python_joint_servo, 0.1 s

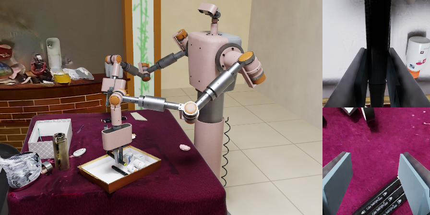R joints 144 -61 -118 -85 62 96 -25, 544 -271 137, 29 39 -88, 82 -58 1, 40. L joints -145 -82 137 -56 -41 96 37, 639 330 80, -1 1 -100, -93 -37 1, 14. Camera 945 1739 857, -32 -88 -34, -94 34 0
right.servo_j([2.520, -1.063, -2.059, -1.477, 1.078, 1.681, -0.436])
right.gripper.move(0.040)
left.servo_j([-2.528, -1.428, 2.391, -0.976, -0.715, 1.679, 0.643])
left.gripper.move(0.014)

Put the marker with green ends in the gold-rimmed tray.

left.servo_j([-2.537, -1.433, 2.393, -0.850, -0.703, 1.607, 0.703])
left.gripper.move(0.010)
